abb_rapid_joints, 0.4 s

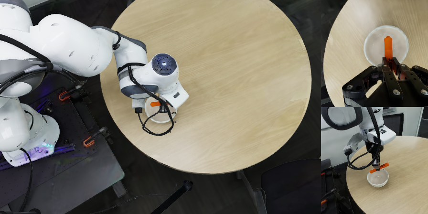R joints -5 13 -13 -142 4 155 12, 456 -146 137, 0 -1 -100, 56 83 -1, 17. Camera 249 -463 1316, 15 25 -96, 85 -52 0
MoveAbsJ [-4.7,13.1,-12.5,-141.7,4.5,155.2,11.7], vmax, fine, tool0;
g_MoveTo 16.8;

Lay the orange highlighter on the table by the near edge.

MoveAbsJ [-1.6,10.5,-11.2,-144.4,-3.3,149.6,6.4], vmax, fine, tool0;
g_MoveTo 0.3;
